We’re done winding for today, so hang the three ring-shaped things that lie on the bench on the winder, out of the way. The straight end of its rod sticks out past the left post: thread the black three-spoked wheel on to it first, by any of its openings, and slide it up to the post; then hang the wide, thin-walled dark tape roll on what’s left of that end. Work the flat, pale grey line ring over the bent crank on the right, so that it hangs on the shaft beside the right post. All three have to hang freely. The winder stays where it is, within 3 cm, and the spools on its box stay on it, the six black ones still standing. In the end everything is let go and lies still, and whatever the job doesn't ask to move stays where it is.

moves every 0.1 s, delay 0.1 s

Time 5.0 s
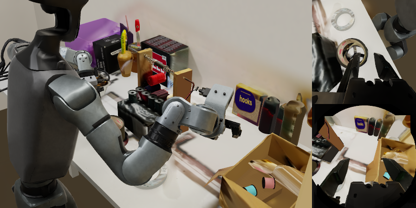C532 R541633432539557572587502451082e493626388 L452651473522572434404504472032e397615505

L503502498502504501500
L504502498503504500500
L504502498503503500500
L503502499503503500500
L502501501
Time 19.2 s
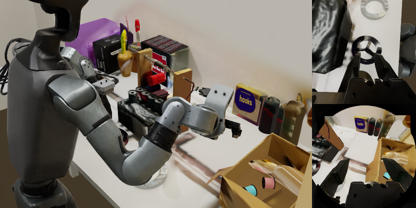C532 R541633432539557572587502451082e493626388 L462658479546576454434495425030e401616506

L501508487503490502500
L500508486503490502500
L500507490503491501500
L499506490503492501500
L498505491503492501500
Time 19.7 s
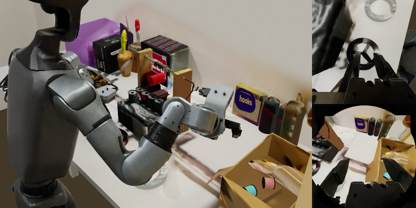C532 R541633432539557572587502451082e493626388 L463661473551578464446496416030e404625504

L497505490502493501500
L496505492502494501500e504507496
L497504492502495501500e503502499
L498504490501495501500
L499503490500496500500
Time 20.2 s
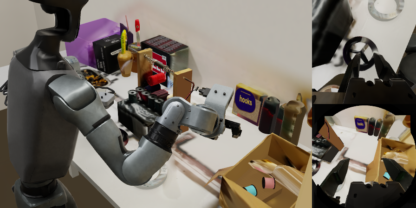C532 R541633432539557572587502451082e493626388 L462663470554580473456499410030e406630501

L498503491500497501500
L497504492501498501500e502498502
L497503491500498501500e502497503
L497503492500497500500
L498503490
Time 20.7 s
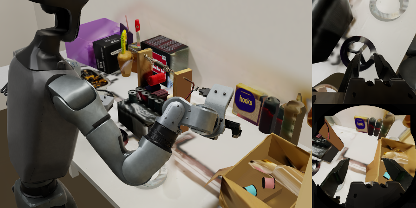C532 R541633432539557572587502451082e493626388 L462664468555581479462501407030e407631500

L498502491499498500500
L498502491500498500500
L497502490500497500500
L497502490500497500500
L498502490
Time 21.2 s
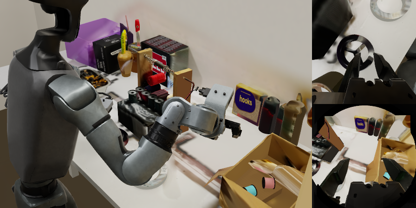C532 R541633432539557572587502451082e493626388 L462665466556581483468502405030e407633498

L498502490499498500500
L498501491
L498501492
L499500494
L499500494
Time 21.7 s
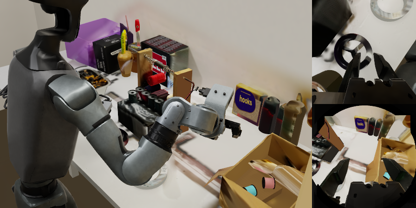C532 R541633432539557572587502451082e493626388 L461666465556581485471503404030e407635496

L499500495
L499500495
L500499496
L500499498
hold
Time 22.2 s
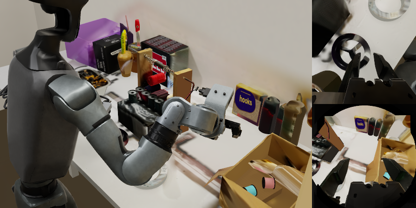C532 R541633432539557572587502451082e493626388 L461666464556581484471501404030e407635496

hold
hold
hold
L500503500501501500500
L499506500501502500500
L499508501501503500500
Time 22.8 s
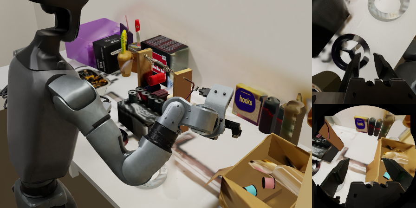C532 R541633432539557572587502451082e493626388 L461666463556581484470502405030e407635496

L499507501
L499506502
L499506501
L499507501
L500507502
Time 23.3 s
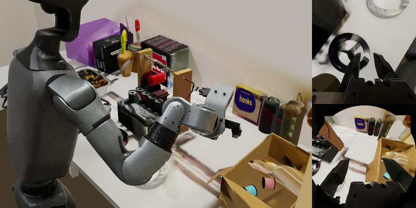C532 R541633432539557572587502451082e493626388 L461668463556581482467502406030e406635496

L500507502e501497503
L500507501e501497504
L501506501
L502505500
L502505501
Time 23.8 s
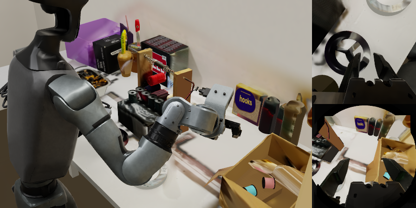C532 R541633432539557572587502451082e493626388 L461671463556581482467502405030e405635496

L503505501
L504505500
L504504500
L503503501
L502501501
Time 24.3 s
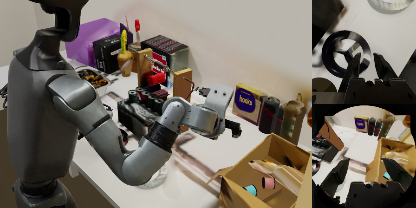C532 R541633432539557572587502451082e493626388 L461673463555581483467502405030e406635496

hold
hold
hold
L501500501500500500470
L501500501500500500470
L500500500500500500483
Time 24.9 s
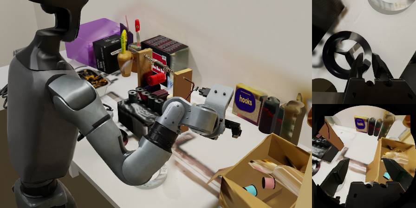C532 R541633432539557572587502451082e493626388 L462673463556581483468502405018e406635496

L500500500500500500483
L500500500500500500483
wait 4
L500495500499500500490
L501489499498500500490
L501483497497500500490
L501484497497501499490
L501484495493501499490
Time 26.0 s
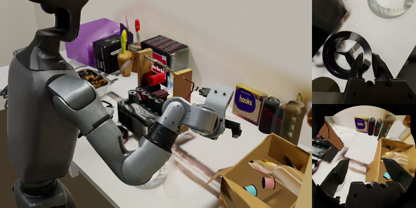C532 R541633432539557572587502451082e493626388 L462669463556581482468501405018e407635497

L502484494490501498490
L504482493488501498490
L504484494490500497490
L502484495490500498490
L501483497488500497490
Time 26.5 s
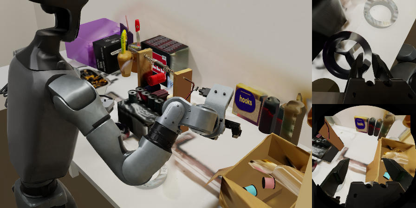C532 R541633432539557572587502451082e493626388 L463664462557577473467491406018e407633499

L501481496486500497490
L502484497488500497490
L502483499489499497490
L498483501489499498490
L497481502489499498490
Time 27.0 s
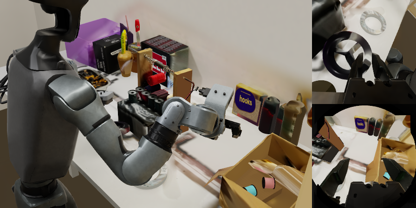C532 R541633432539557572587502451082e493626388 L463657462560569460467475409011e402628500

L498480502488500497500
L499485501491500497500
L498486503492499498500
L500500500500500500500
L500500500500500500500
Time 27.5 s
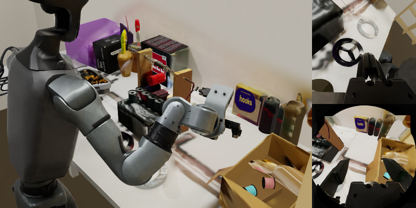C532 R541633432539557572587502451082e493626388 L462652464562562452467465412000e396623501

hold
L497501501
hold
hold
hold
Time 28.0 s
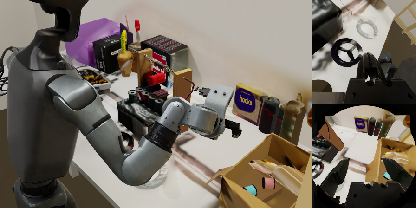C532 R541633432539557572587502451082e493626388 L462652463562561451467464413000e397623501

L501506500506499501514
L503511498510499502514
L501512495510500503510
L498513493509501504515
L498513494509501504515
